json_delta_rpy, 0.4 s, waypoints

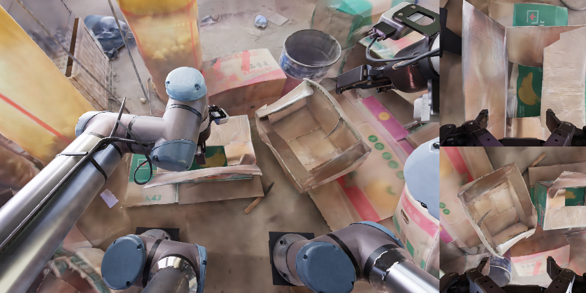R 375 -297 622, 48 3 -87, -3 100 2, 88. L 334 78 374, 2 0 -100, 99 10 2, 88. Camera 72 -2 938, 43 3 -90, 3 -100 -2

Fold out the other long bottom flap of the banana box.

{"left": {"position": {"x": 107.6, "y": 13.8, "z": -83.4}, "rotation": {"roll": 1.9, "pitch": -18.7, "yaw": -0.3}}}
